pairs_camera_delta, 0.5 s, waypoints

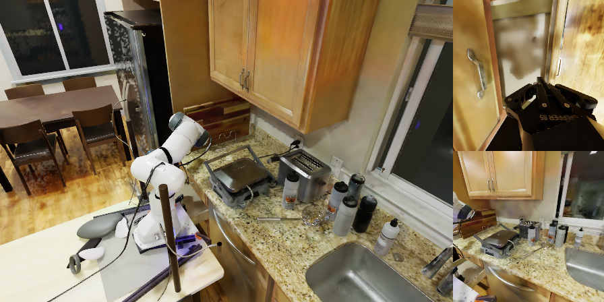R -390 276 1863, 25 78 57, -83 48 -29, 0. Camera 1085, 0 -84 -54

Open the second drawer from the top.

position x=+11 y=+29 z=+49 rotation rx=-4.6 ry=-5.8 rz=+8.5 grip=+1
